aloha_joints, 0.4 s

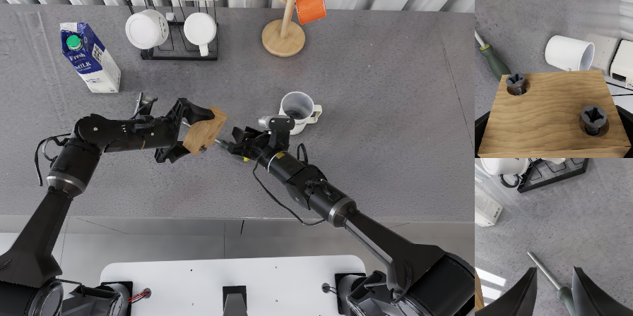R joints 37 91 -50 2 -6 37, 361 -31 111, 72 51 -47, 22 -81 -54, 29. L joints -12 89 -71 -57 56 -20, 341 71 175, 28 -77 -57, 41 -44 80, 88. Camera 66 1 789, 33 -2 -94, -3 -100 1
[-0.207, 1.560, -1.231, -1.002, 0.978, -0.354, 0.88, 0.642, 1.592, -0.878, 0.041, -0.110, 0.648, 0.29]

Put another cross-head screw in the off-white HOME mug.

[-0.207, 1.560, -1.231, -1.002, 0.978, -0.354, 0.47, 0.833, 1.507, -0.497, 0.002, -0.852, 0.826, 0.30]
